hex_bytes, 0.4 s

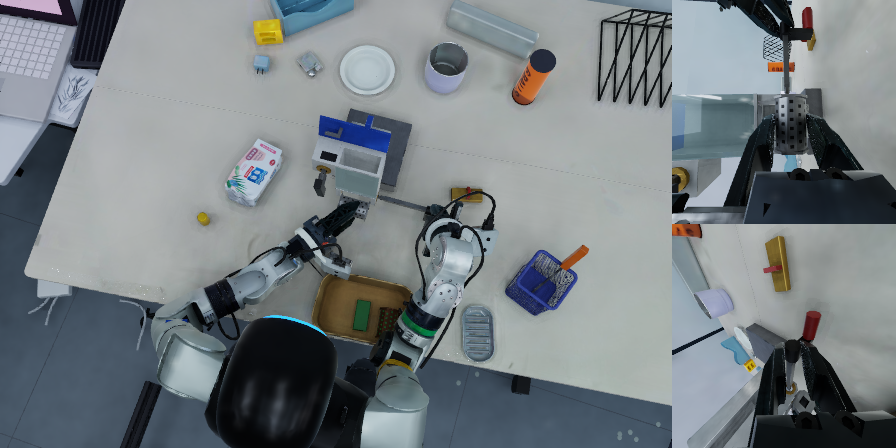R 169 1055 334, -2 76 65, -22 63 -74, 16. L 27 1056 338, 78 4 63, -2 100 -4, 31. Camera 1130, 0 96 28, 100 0 0

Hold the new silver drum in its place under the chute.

800800800800800800E0E7967F98907FB7FB7FDC89
